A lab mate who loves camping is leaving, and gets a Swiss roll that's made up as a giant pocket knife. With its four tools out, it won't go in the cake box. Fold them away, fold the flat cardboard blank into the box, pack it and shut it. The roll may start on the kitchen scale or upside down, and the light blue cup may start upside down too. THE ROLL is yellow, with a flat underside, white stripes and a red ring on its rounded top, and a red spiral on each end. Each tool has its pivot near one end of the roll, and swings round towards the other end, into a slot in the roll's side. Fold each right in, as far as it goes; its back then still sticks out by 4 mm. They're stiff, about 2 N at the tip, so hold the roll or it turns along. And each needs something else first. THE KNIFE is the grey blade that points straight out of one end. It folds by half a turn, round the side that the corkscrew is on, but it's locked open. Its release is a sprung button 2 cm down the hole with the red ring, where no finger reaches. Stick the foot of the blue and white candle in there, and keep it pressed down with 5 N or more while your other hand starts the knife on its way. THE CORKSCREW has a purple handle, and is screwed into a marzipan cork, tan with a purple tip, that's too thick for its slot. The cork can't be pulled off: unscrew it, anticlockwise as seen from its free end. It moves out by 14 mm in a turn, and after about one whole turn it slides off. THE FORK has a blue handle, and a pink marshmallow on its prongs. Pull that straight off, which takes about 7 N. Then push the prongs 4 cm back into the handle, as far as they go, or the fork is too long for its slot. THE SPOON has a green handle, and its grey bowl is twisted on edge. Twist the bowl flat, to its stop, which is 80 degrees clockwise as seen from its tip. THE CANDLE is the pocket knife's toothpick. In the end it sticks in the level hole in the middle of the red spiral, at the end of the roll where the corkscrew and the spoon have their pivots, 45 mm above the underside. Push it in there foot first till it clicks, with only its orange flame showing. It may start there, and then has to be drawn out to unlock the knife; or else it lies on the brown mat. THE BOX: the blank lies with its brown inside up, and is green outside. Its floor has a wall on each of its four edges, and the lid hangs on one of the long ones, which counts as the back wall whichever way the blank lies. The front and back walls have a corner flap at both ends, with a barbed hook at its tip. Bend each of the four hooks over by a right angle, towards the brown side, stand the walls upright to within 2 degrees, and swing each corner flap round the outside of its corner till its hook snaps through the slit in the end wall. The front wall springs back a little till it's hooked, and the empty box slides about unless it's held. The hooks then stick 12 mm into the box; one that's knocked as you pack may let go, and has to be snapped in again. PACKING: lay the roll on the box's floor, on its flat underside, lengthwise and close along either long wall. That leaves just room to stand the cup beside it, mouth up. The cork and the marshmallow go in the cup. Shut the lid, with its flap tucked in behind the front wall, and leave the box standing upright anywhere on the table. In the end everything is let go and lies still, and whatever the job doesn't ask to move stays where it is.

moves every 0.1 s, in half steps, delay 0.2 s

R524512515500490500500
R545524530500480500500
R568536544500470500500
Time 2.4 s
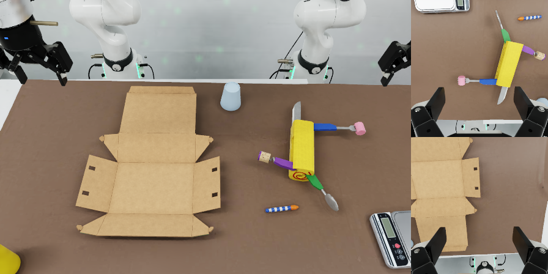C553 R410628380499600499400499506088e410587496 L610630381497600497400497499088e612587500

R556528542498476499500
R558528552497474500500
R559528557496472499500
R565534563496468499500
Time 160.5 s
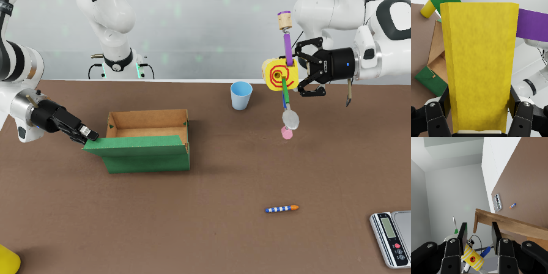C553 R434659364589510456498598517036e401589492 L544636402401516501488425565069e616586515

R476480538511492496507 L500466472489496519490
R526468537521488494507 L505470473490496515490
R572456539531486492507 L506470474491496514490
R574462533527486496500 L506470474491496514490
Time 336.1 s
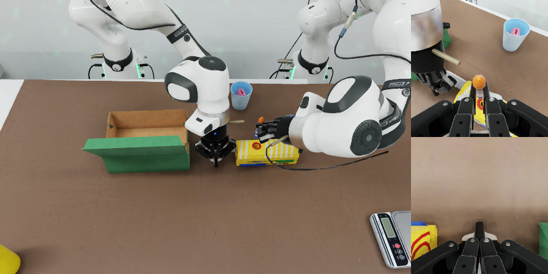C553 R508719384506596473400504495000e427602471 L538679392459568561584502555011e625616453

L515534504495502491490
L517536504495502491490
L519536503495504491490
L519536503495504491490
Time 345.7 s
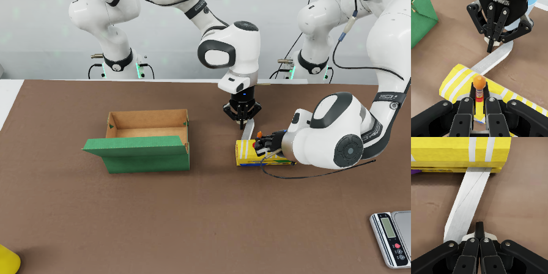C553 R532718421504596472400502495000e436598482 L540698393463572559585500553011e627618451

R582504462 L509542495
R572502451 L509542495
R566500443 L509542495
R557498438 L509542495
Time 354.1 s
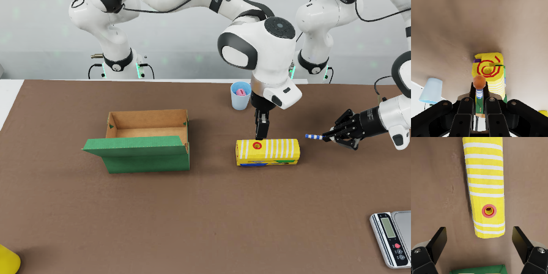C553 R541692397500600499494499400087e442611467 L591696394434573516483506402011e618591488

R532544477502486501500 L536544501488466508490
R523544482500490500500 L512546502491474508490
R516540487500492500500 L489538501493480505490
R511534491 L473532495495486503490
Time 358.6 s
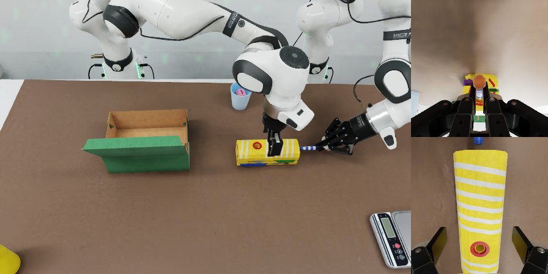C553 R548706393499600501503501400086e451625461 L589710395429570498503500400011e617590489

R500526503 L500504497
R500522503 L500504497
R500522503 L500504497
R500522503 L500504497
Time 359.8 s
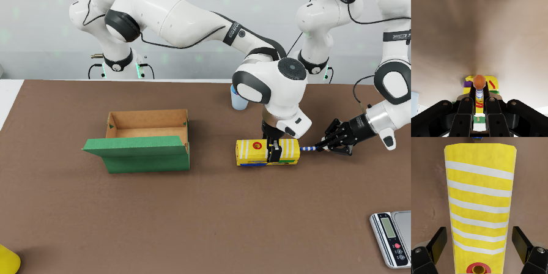C553 R549714393500600502504502400086e452627460 L589711395429570498503500400011e617590488

R497502503497502500460 L500498497
R497502503498502499460
R497502503498502499460
R497502503498502499460
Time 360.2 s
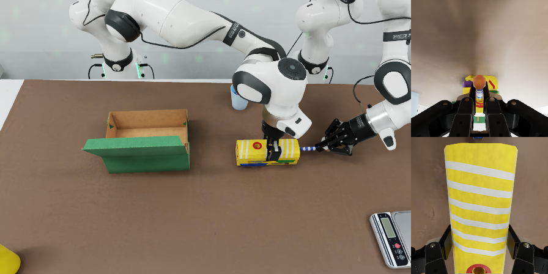C553 R549714393500600501504501400069e452627460 L589711395429570498503500400011e617590488

R497502503498502499460
R497502503
R497502503
R497502503
R497502503
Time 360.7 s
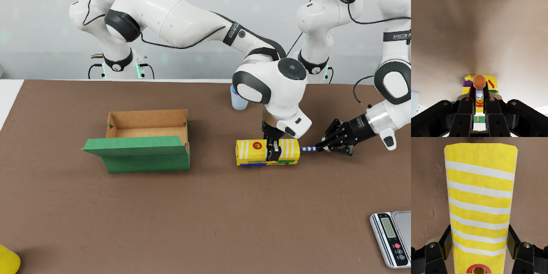C553 R549714393500600501504501400069e452627460 L589711395429570498503500400011e617591488

R497502503
R497502503
R497502503
R497502503
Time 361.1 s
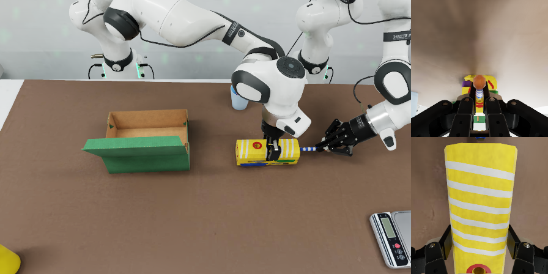C553 R549714393500600500504500400069e451626460 L589711395429570498503500400011e617591488

R497502503
R497502503
R497502503
R497502503
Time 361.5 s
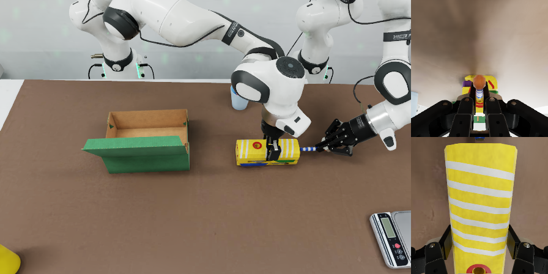C553 R549714393501600500504500400069e451626460 L589711395429570498503500400011e617591488

R497502503
R497502503
R497502503
R497502503
R497502503 L500498500
R497502503 L498498499
R497502503 L497498500500502503490
R497502503 L496498499
R497502503 L493498499
R497502503 L490498499
R497502503 L487498500
R497502503 L486498501
R497502503 L482498500
R497502503 L480498499
R497502503 L477498499
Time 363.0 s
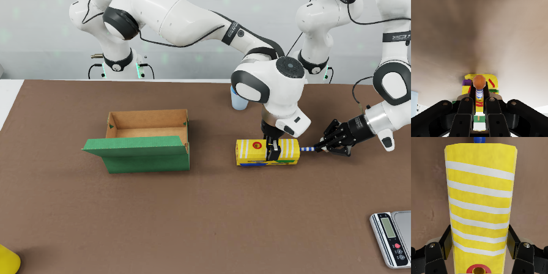C553 R549714393501600500503500400069e451626460 L587711394428570499502500400011e617591488

R497502503 L477500499
R497502503 L476500498
R497502503 L469502500
R497502503 L465500502
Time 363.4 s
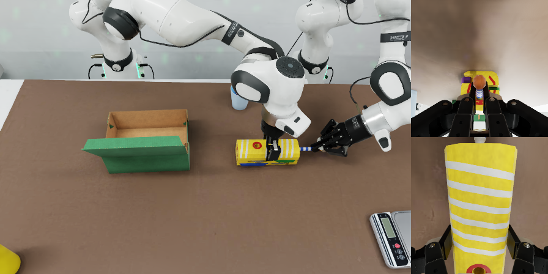C553 R549714393501600500503500400069e451626460 L585711394428569499501500400011e617591488

R497502503 L465500502
R497502503 L472500502
R497502503 L475500502
R497502503 L477500502
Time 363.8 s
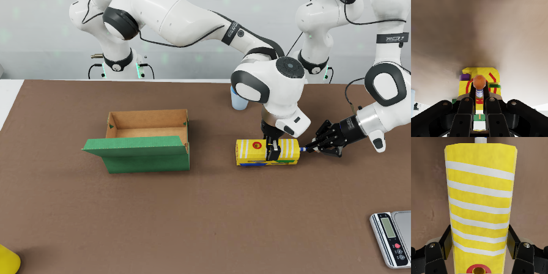C553 R549714393501600500503500400069e451626460 L580711394427569499500499400011e616591487

R497502503 L477500502
R497502503 L482500503
R497502503 L486500504
R497502503 L492500504
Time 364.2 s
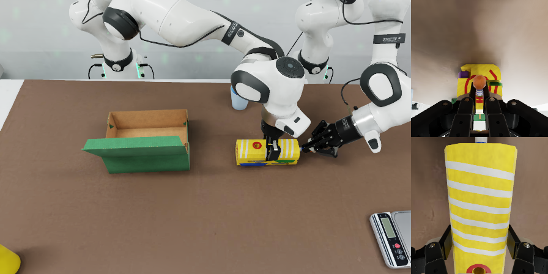C553 R549714393501600500503500400069e451626460 L577711394427569500500499400011e615591487

R497502503 L495500503
R497502503 L497500503
R497502503 L497500503
R497502503
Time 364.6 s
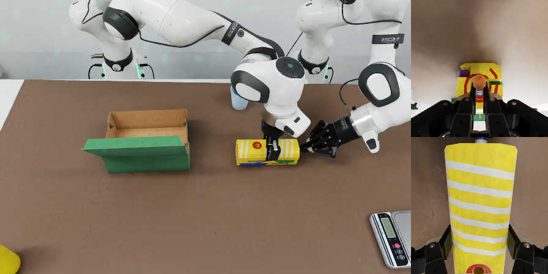C553 R549714393501600500503500400069e451626460 L576711394427569500500499400011e615591487

R497502503
R497502503 L502500504
R497502503 L505498504
R497502503 L505498504
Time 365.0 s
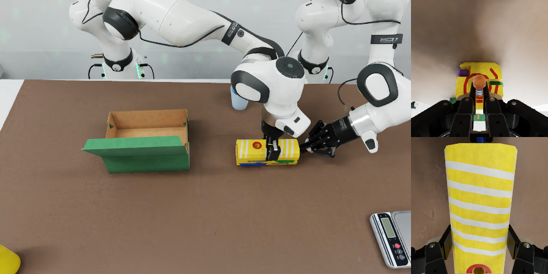C553 R549714393501600500503500400069e451626460 L575711394427569499502500400011e615591487

R497502503 L505498504
R497502503 L505498504
R497502503 L505498504
R497502503 L505498504
R497502503 L503498503
R497502503
R497502503
R497502503
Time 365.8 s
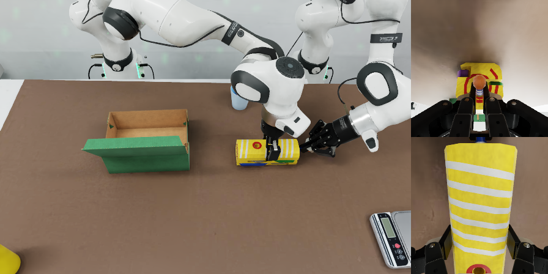C553 R549714393501600500503500400069e451626460 L576711394428569498502500400011e615591488

R497502503
R497502503
R497502503 L499500502500502503523
R497502503 L499500502500502503523
R497502503 L499500502500502503523
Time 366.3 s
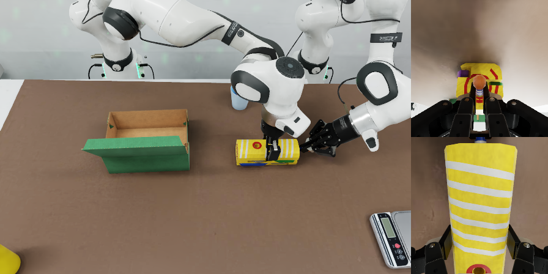C553 R549714393501600500503500400069e451626460 L576711394428569498503500400011e615590488

R497502503 L499500502500502503514
R497502503
R497502503
R497502503
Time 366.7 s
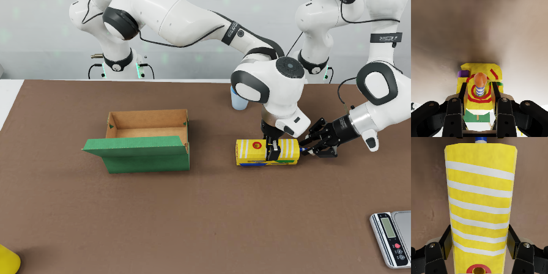C553 R549714393501600500503500400069e451626460 L576711394428569498503500400034e615590488

R497502503
R497502503
R497502503
R497502503
R497502503
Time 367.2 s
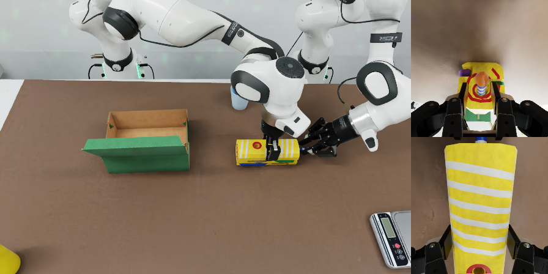C553 R549714393501600500503500400069e451626460 L576711394428569499502500400034e615590488

R497502503
R497502503
R497502503 L521500497
R497502503 L538500498
R497502503 L557502498
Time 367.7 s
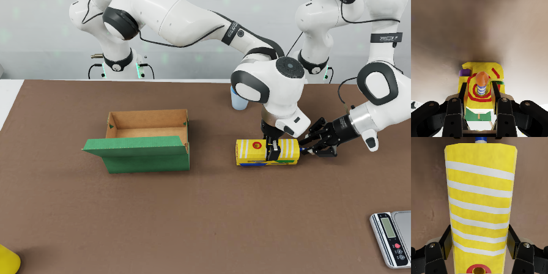C553 R549714393501600500503500400069e451626460 L576711395427569499502500400034e615590488

R497502503 L567502498501500496500
R497502503 L567508501503502481500
R497502503 L561514502503504469500
R497502503 L541512501503504471500
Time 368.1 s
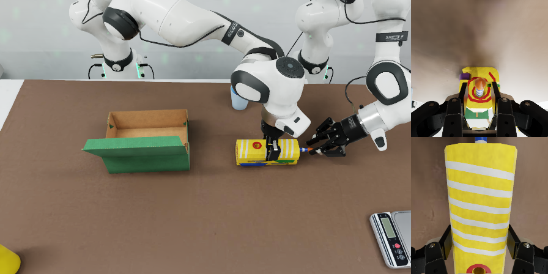C553 R549714393501600500503500400069e451626460 L583711394427568497504499400034e616590488

R497502503 L534512497502500463500
R497502503 L531512500503500456500
R497502503 L523508501502500460500
R497502503 L517504501502498457500
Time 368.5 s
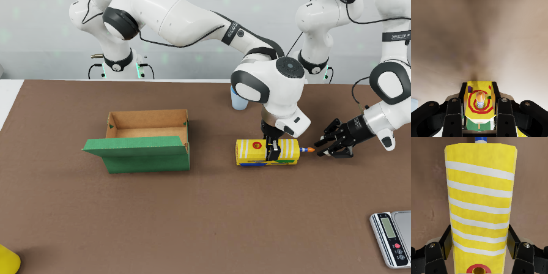C553 R549714393501600500503500400069e451626460 L590713394435576499501500400034e616590489

R497502503 L519504503500498456500
R497502503 L519506505501498459500
R497502503 L508502506500498469500
R497502503 L499498507498498477500
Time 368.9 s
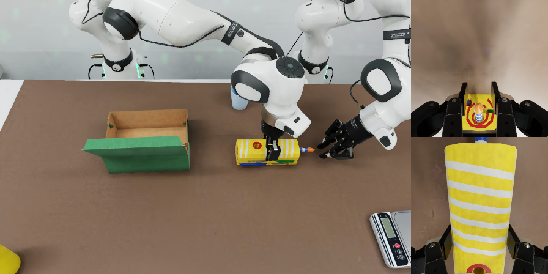C553 R549714393501600500503500400069e451626460 L592715394448586501500501400034e615590490

R497502503 L492496506499496483500
R497502503 L492496506497496485500
R497502503 L496496507499498486500
R497502503 L502494507499498486500
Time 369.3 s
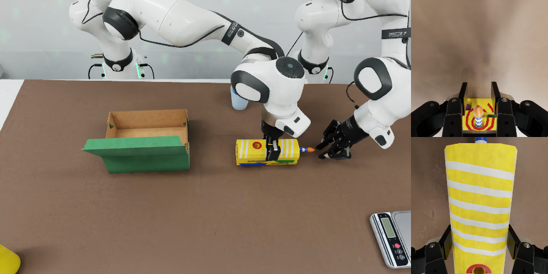C553 R549714393501600500503500400069e451626460 L591716394453589501500501400034e614590491

R497502503 L505494507499498486500
R497502503 L506494505499496486500
R497502503 L506494505497496487500
R497502503 L506494505497498487500
